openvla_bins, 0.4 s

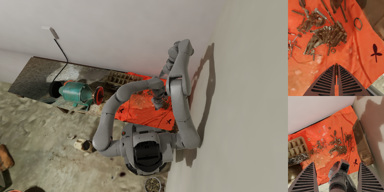R 177 -115 1256, -4 46 89, 81 53 -24, 119. L 113 113 1470, 2 47 88, 55 73 -41, 6. Camera 1418, -2 -47 -88

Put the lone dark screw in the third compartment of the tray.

128 128 128 128 128 128 252 80 71 128 140 123 98 7
